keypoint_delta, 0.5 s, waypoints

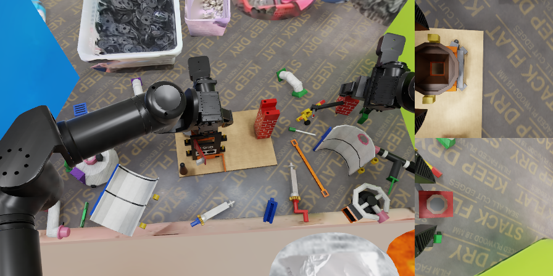R 426 758 491, 13 88 46, 97 0 -26, 55. L -8 767 392, -3 97 25, 99 -1 13, 94. Camera 873, 0 91 42, 100 0 0

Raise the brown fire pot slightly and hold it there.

R500500500496500501505500499 L499512504494500500503499501
